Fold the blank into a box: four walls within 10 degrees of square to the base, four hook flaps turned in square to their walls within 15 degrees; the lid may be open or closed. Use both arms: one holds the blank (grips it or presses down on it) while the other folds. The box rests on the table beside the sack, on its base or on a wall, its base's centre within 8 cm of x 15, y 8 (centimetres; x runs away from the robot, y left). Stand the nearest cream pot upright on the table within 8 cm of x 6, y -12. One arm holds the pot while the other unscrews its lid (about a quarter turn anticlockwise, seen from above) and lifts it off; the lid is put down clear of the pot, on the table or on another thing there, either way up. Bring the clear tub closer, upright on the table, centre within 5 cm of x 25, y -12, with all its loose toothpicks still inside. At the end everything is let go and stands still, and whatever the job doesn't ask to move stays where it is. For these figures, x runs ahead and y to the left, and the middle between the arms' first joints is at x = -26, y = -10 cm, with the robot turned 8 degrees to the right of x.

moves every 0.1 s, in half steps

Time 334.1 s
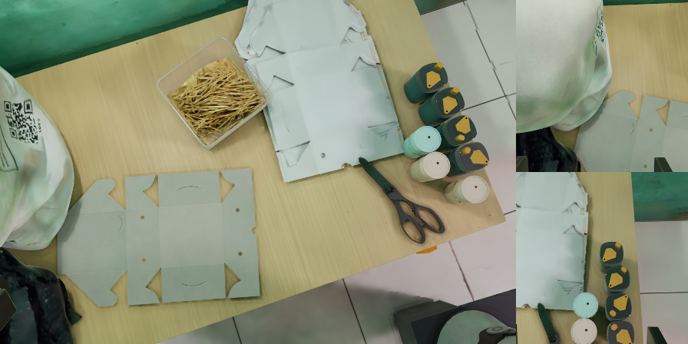C582 R590624283487589544596500528087e616573135 L418624233487589544596500529088e476574094

R487510495498500499500 L513512505500500500495
R472518492496502500500 L526526507500500500495
R436544480492504498500 L560556516496502491482
R400564470488508498500 L588580526494502481487
R369582461483510498500 L609598533490504472474
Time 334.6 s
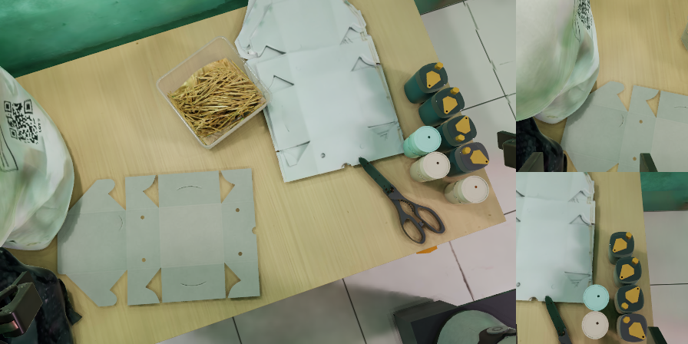C582 R582630280490591540596499527087e617572136 L425632234491591541596497528070e474573095

R357592459482510500500 L616608536488504467486
R352596459480510499500 L617610539486504463473
R354598459480510499500 L616612541484504462486
R352600459478512500500 L615612540483504464473
R351600460478512500500 L613614539483504464486
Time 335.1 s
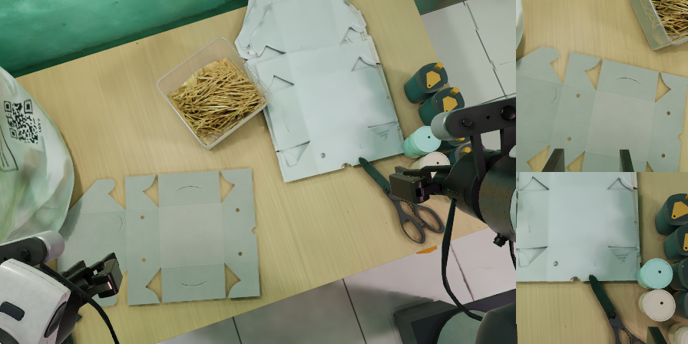C582 R557648271494595530598499521087e615563145 L447652239512594533595479524036e463563103

R350598459478512500500 L597624535481504463474
R344594461476512499500 L581632531481504463487
R340592461475512500500 L546646524481504463475
R335594461474512502500 L517656520482506466486
R334596460472512501500 L487662516482506466484
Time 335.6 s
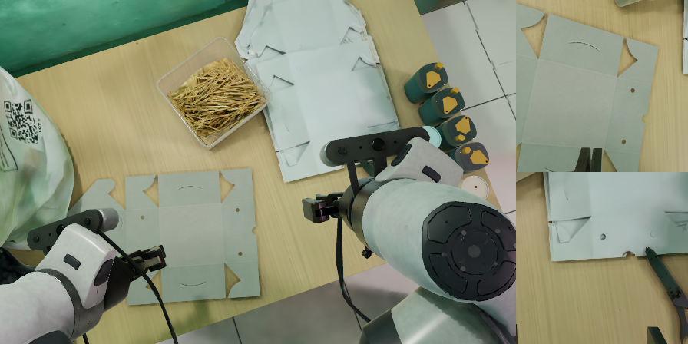C582 R532666262498598520599499516087e603551166 L461677241537590523588458524004e449550130

R334598460472512501500 L468662517483506468500
R336598464472514501500 L459660526485506481500
R339598467473512499500 L455662535490504493500
R348602472476512499500 L467642537491506500500
R351608474475512500500 L478626538494506503500
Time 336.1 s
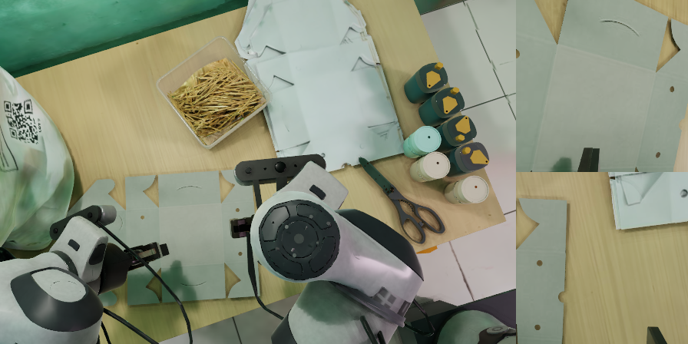C582 R506684253501600508599498510087e587548197 L456704242548586516582449527001e451548170

R375618480478510502500 L486592535496506503500
R397628485485508503500 L492562532
R432632491490504502500 L498538526
R457630496495504502500 L502522522
R473604499 L504516518506500497500
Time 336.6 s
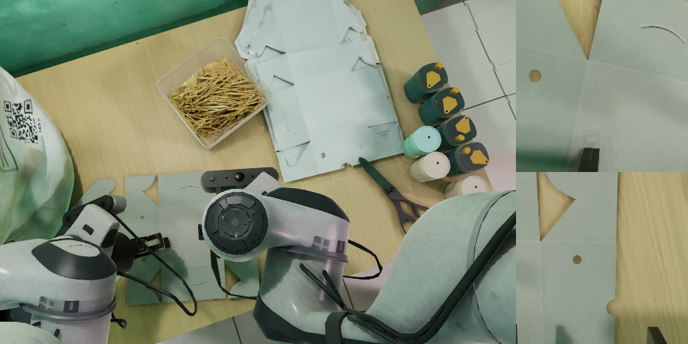C582 R493708250500600499600500507087e575558228 L454715245547588513584452526001e459554189

R481576506 L504514514505500496500
R484548510 L503516511
R485528510 L501518512
R485518510 L499522511
R486516509 L495526509
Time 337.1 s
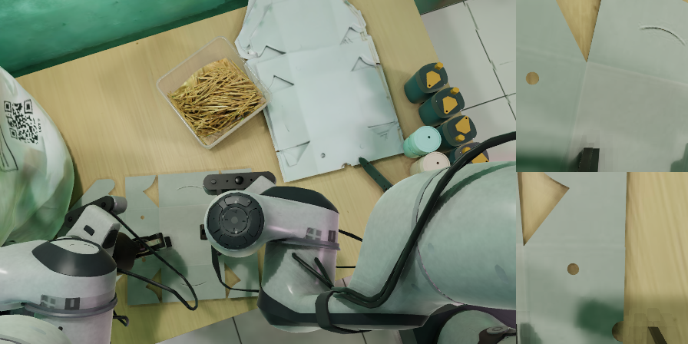C582 R492717250500600498600500506087e569565234 L455716245548587514583450526001e459555191

R487516507 L492532507
R489518508 L490538506
R489520508 L490538506
R489520508 L490538506
R487514507 L490538506
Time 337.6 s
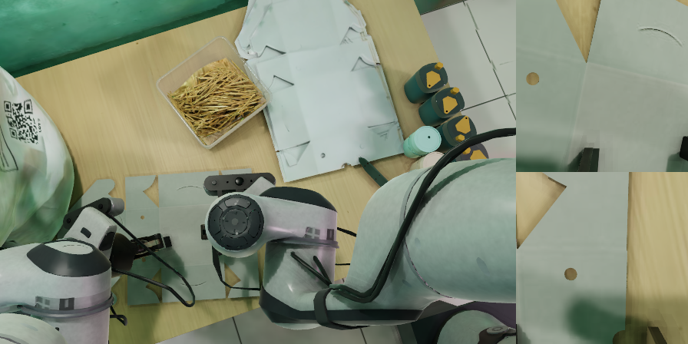C582 R492720250500600499600500506088e568566235 L455716245550585515582448526000e459555191

R487508507 L490538506
R488508505 L490538506
R490508506 L490538506
R491508504 L490538506
R491508504 L490538506
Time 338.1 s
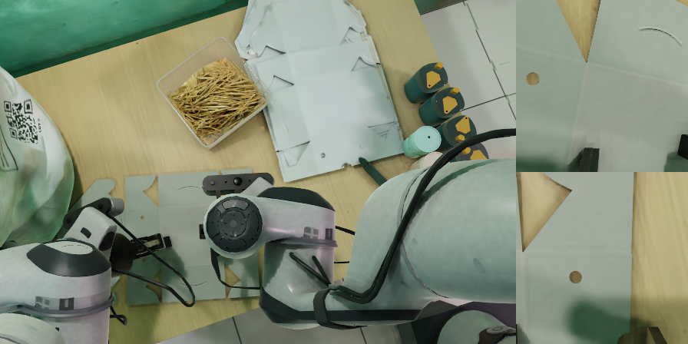C582 R491720250500600500600500506088e567566235 L455716245550585515582448526000e459555191

R495508502 L490538506
R497508501 L490538506
R500508500 L490538506
R501508498 L490538506
R501508498 L490538506
R498506499 L490538506
R494502499 L490538506
R487502500 L490538506
R479504498 L490538506
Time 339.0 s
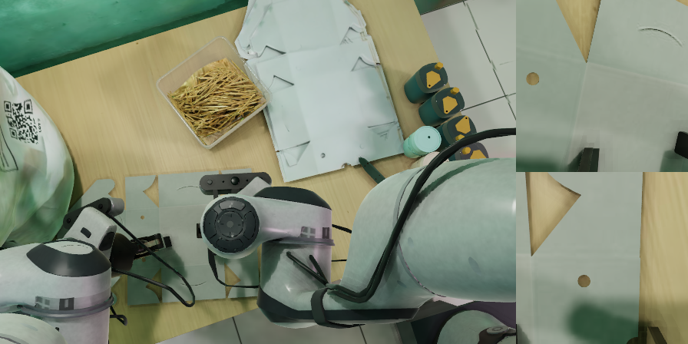C582 R489720251499600500600501506088e567567235 L455716245550585515582448526000e459555191

R475504496 L490538506
R475504496 L490538506
R482502495 L490538506
R482502495 L490538506
R482500495 L490538506
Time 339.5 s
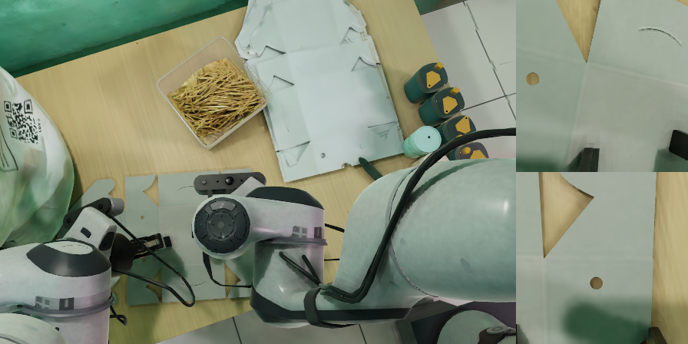C582 R488720251500600501600499506088e566568236 L455716245550585515582448526000e459555191

R482496495 L491538504
R482488495 L490538506
R480480494 L491538504
R479466493 L491538504
R476452494497500505500 L491538504
R472436492497500510488 L491538504
R469420490495500513488 L491538504
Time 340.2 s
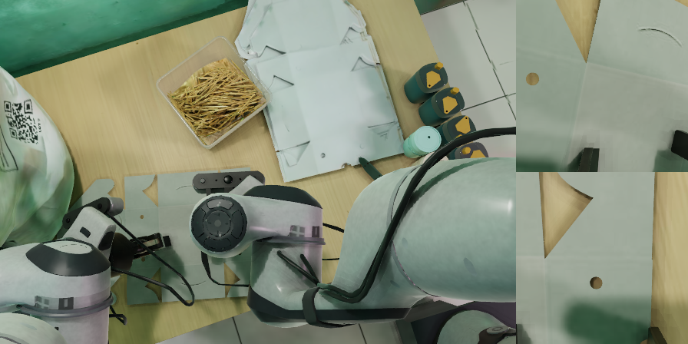C582 R488719252501600501600499505082e567567235 L454716246549585516581448526000e459556191

R464408490495498518478 L492538503
R456400486498496521489 L496538498
R456406481498496521480 L500538496
R449412477499496524489 L504538493495502504500
R445426476499496524484 L504538493
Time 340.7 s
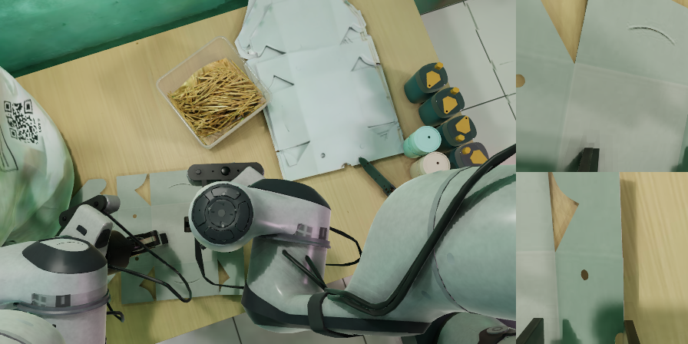C582 R483707253494600500600506505057e572562232 L453716247549586517582448526000e458556192

R434440475498498526492 L505538494496504503500
R454460476495498518494 L505538494496504503500
R471472487496498512500 L506538492496504503500
R490464493496498507500 L505538494496504503500
R501452494 L505538494496504503500
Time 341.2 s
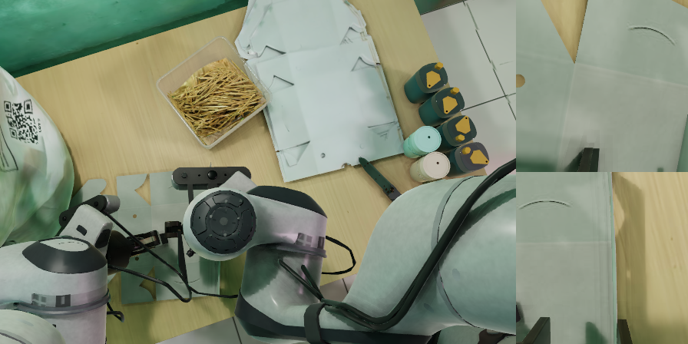C582 R474703250483599499599517505049e572561231 L453716247549586517582448526000e459556192

R511444506503496506500 L505538494496504503500
R521438520513496509500 L505538494496504503500
R529444556528494515500 L506538492496504503500
R540454580540494519500 L506538492496504503500
R549466600546494520500 L506538492496504503500
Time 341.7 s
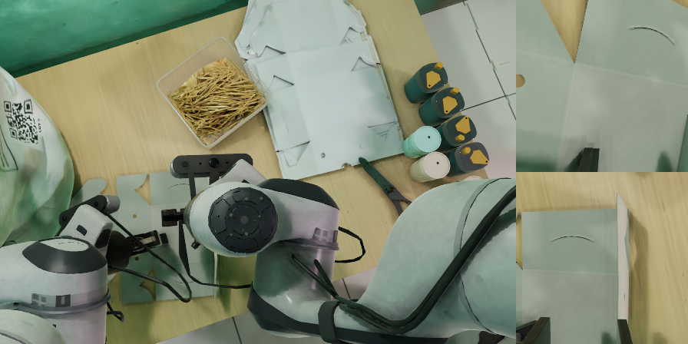C582 R473697260474596510596525510049e574559228 L453716247549586517582448526000e459556192

R547472595544498519500 L506538492496504503500
R537472562533498515500 L506538492496504503500
R526468541523498512500 L506538492496504503500
R515462528519498510500 L505538494496504503500
R508460520514500507500 L505538494496504503500
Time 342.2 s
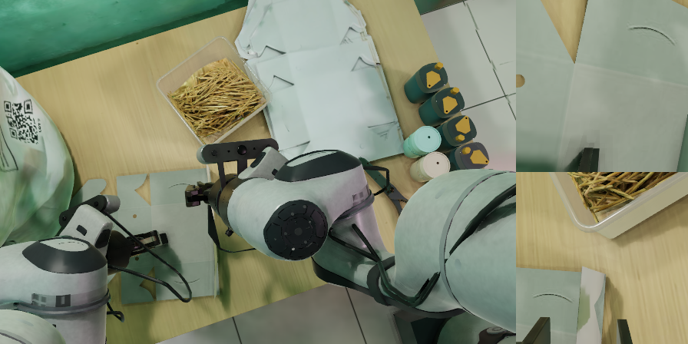C582 R479698272466590526594530517049e569559224 L453716247549586517582448526000e459556192

R501460514511502506500 L505538494496504503500
R497462505507502504500 L506538492496504503500
R497464501 L505538494496504503500
R502466501 L505538494496504503500
R503466504 L506538492496504503500
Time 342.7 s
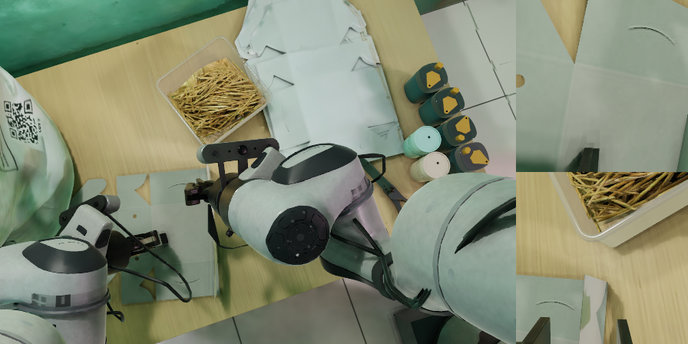C582 R478696273465589529593531518049e568559222 L453716247549586517582448526000e459556192

R505470503 L506538492496504503500
R507478499 L506538492496504503500
R511490497 L506538492496504503500
R513500493 L506538492496504503500
R511506492 L506538492496504503500
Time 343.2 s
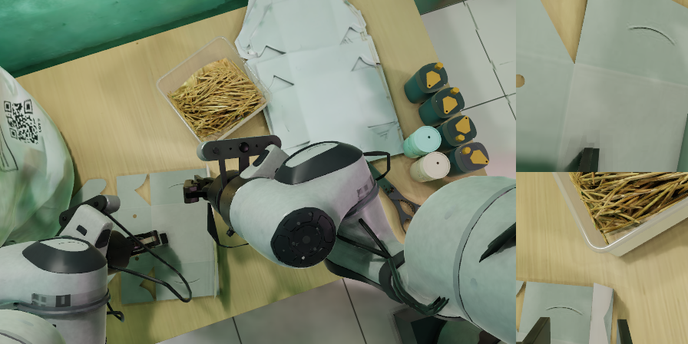C582 R478693273464588530593532518049e570557221 L453716247549586517582448526000e459556192

R507506495 L506538492496504503500
R501504498 L506538492496504503500
L505538494496504503500
L506538492496504503500
R496500503 L506538492496504503500
R496500503 L506538492496504503500
R496500503 L506538492495504504500
R496500503 L505538491495504504500
R496500503 L505538491495504504500
R496500503 L505538491495504504500
R496500503 L505538491495504504500
R496500503 L504538493495504504500
R496500503 L506538492496504503500
R496500503 L505538491495504504500
R483512511 L504538493495504504500
R468526522 L505538491495504504500
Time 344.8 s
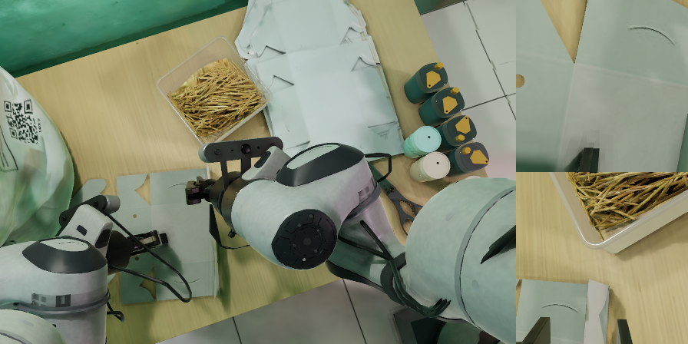C582 R479693273464588531593532518049e569558221 L453716247549586517582448526000e459556192

R459558530 L505538491495504504500
R455592538 L505538491495504504500
R451602533 L505538491495504504500
R446598526496496500500 L505538491495504504500
R446582512489494499490 L505538491495504504500
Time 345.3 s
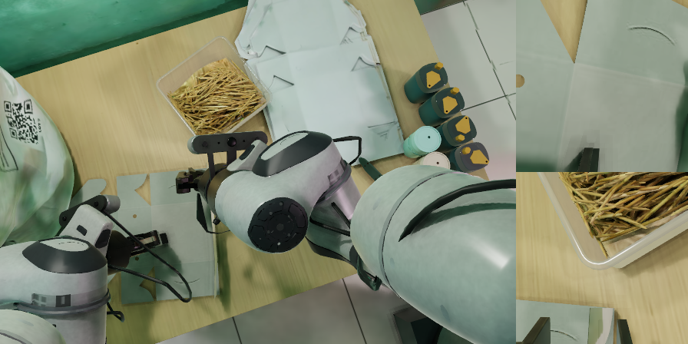C582 R473704278466589531594531515049e560565225 L453716247549586517582448526000e459556192

R449550503484494501490 L505538491495504504500
R456520497478494502490 L505538491495504504500
R454504494472492501500 L505538491495504504500
R456496493470492502500 L505538491495504504500
R448498466456492502500 L505538491495504504500
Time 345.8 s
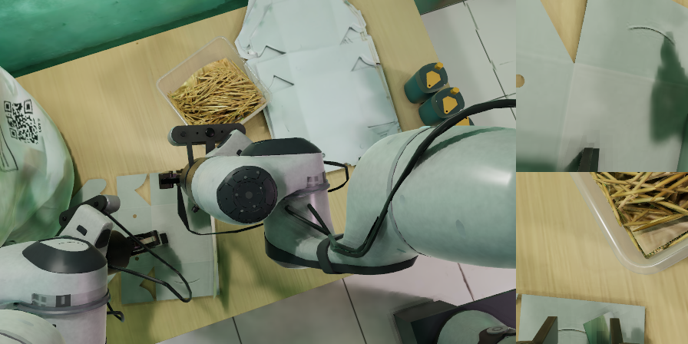C582 R466706277467593519594530513039e565570239 L453716247549586517582448526000e459556192

R437502440443492502500 L504538493495504504500
R443504427453492503500 L505538491495504504500
R450500427467494507500 L505538491495504504500
R465504450482496509500 L505538491495504504500
R479506466490498506500 L505538491495504504500
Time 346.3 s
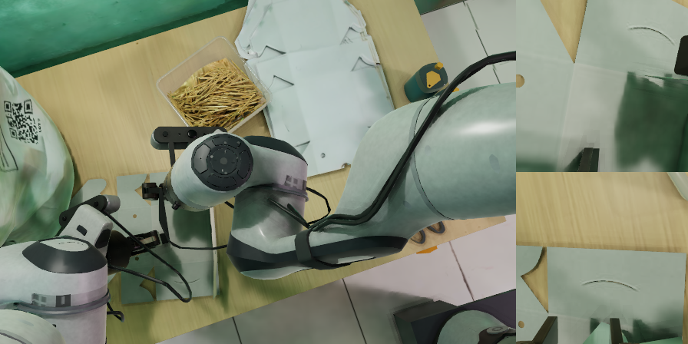C582 R460706267468595499594532509039e572575249 L453716247549586517582448526000e459556192

R490482488493498505500 L505538491495504504500
R497458501495500504500 L505538491495504504500
R508428511495498504500 L505538491495504504500
R519404519 L505538491495504504500
R539412507 L505538491495504504500
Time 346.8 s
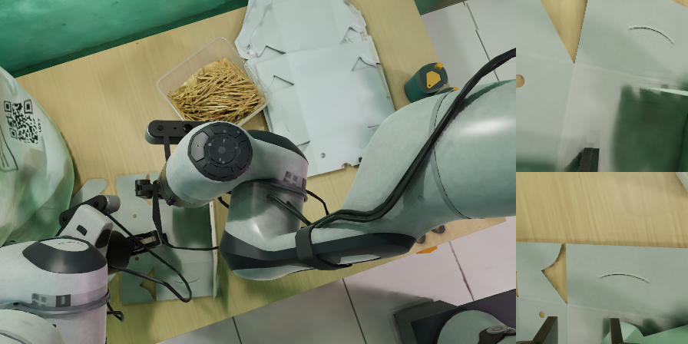C582 R458698268466594497594534508039e576573248 L453716247549586517582448526000e459556192

R556430489 L505538491495504504500
R581462452 L505538491495504504500
R598484425 L505538491495504504500
R588492402500498500505 L505538491495504504500
R572492389502498501505 L505538491495504504500
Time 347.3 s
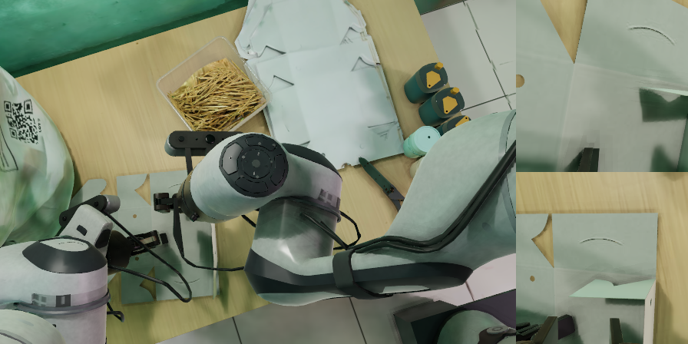C582 R469692258467594495594534509041e584564242 L453716247549586517582448526000e459556192

R554490375504500502512 L505538491495504504500
R538488367504502502508 L505538491495504504500
R533488364506504501509 L505538491495504504500
R529488364506504501500 L505538491495504504500
R524490382508504502500 L505538491495504504500
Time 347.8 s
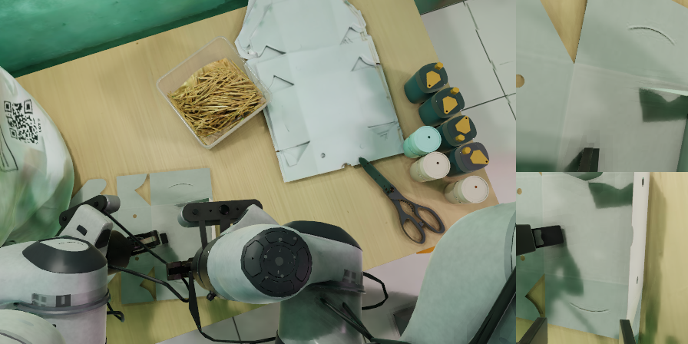C582 R474692231467594493594533510053e582557229 L453716247549586517582448526000e459556192

R522492398508506502500 L505538491495504504500
R517516437508506502500 L505538491495504504500
R511538465507506504500 L505538491495504504500
R504564493504504505500 L505538491495504504500
R501554503504502505500 L505538491495504504500
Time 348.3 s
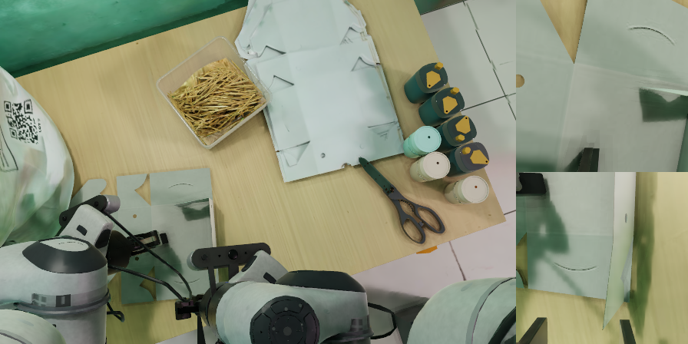C582 R477698220468595496594532509053e575555219 L453716247549586517582448526000e459556192

R496572503 L505538491495504504500
R484562496 L505538491495504504500
R472554492 L505538491495504504500
R444532500495498504489 L505538491495504504500
R417512513495498504489 L505538491495504504500
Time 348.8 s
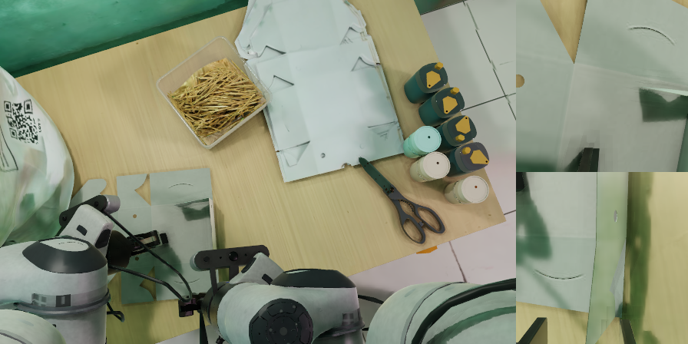C582 R475707219468595498594532509048e565559218 L453716247549586517582448526000e459556192

R407500544497500505486 L505538491495504504500
R407496566 L505538491495504504500
R429498571 L505538491495504504500
R449500568 L505538491495504504500
R470506545495496502500 L505538491495504504500
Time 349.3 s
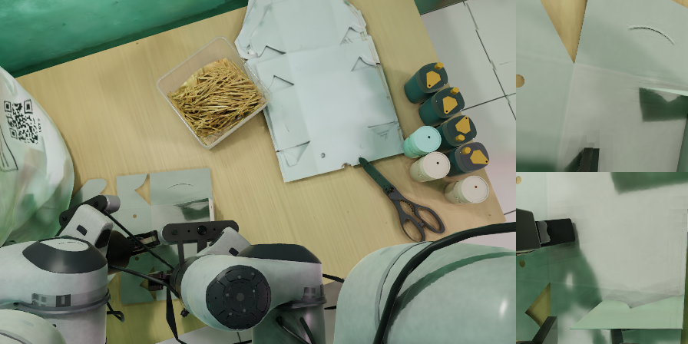C582 R463705231467594499594533507039e563562224 L453716247549586517582448526000e459556192

R480508521495494502500 L505538491495504504500
R492486498495494502500 L505538491495504504500
R499462486496496503500 L505538491495504504500
R508432484497496501500 L505538491495504504500
R523410487 L505538491495504504500
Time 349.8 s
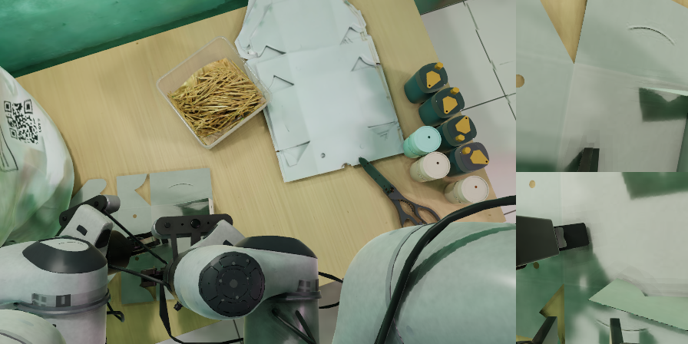C582 R461700230466594496594534507039e567562227 L453716247549586517582448526000e459556192

R538422513498496490500 L505538491495504504500
R554444540496496482500 L505538491495504504500
R567478583492496469500 L505538491495504504500
R568500611486494461500 L505538491495504504500
R551512613483494464500 L505538491495504504500
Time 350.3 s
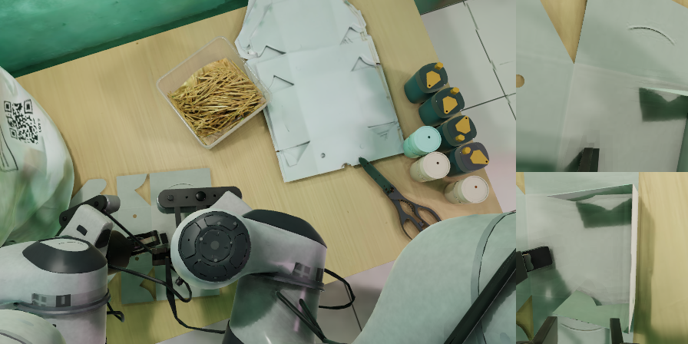C582 R473693242485599494598516508039e576558227 L453716247549586517582448526000e459556192

R531516600480494469500 L505538491495504504500
R513546557477496474500 L505538491495504504500
R504576522477496479500 L505538491495504504500
R495592497482496486500 L505538491495504504500
R493598487489494494500 L505538491495504504500
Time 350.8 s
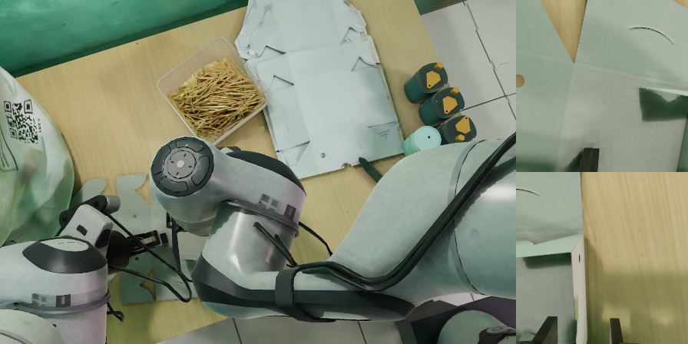C582 R480701251502599484600499508039e573564236 L453716247549586517582448526000e459556192

R490570493494494499500 L505538491495504504500
R487542500 L505538491495504504500
R484516510 L505538491495504504500
R482504513 L505538491495504504500
R484504514 L505538491495504504500
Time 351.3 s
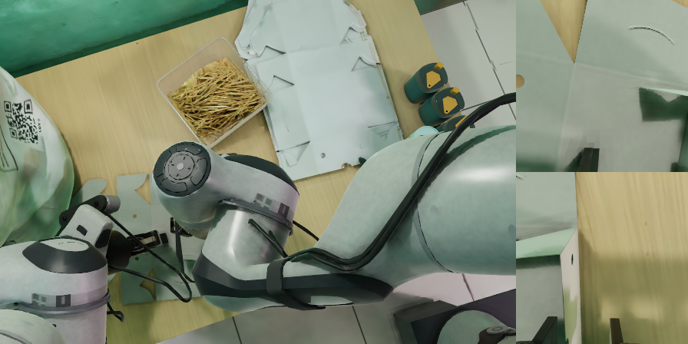C582 R480707249504598481600498509039e570568240 L453716247549586517582448526000e459556192

R485506510 L505538491495504504500
R489506508 L505538491495504504500
R491508504 L505538491495504504500
R495508502 L505538491495504504500
R496506500 L505538491495504504500
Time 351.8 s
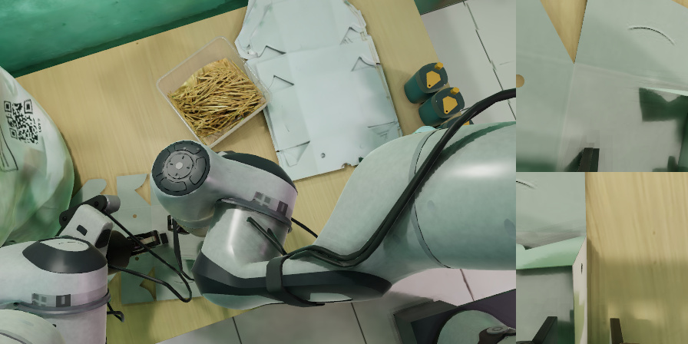C582 R478708250502598482600499510039e570569241 L453716247549586517582448526000e459556192

L505538491495504504500
L505538491495504504500
L505538491495504504500
L505538491495504504500
L505538491495504504500
L505538491495504504500
L505538491495504504500
L505538491495504504500
L505538491495504504500
L505538491495504504500
L505538491495504504500
L505538491495504504500
L505538491495504504500
L505538491495504504500
L505538491495504504500
R502498501500500500460 L505536491495504504500
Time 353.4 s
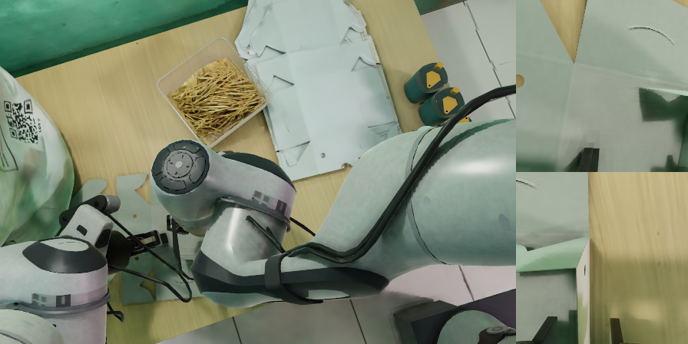C582 R478708250502598482600500510039e569570241 L453716247549586517582448526000e459556192

R502498501500500500460 L505534491495504504500
R502498501500500500461 L505534491495504504500
R502498501500500500476 L505534491495504504500
R502498501500500500491 L505518491495504504500
L505502491495504504500
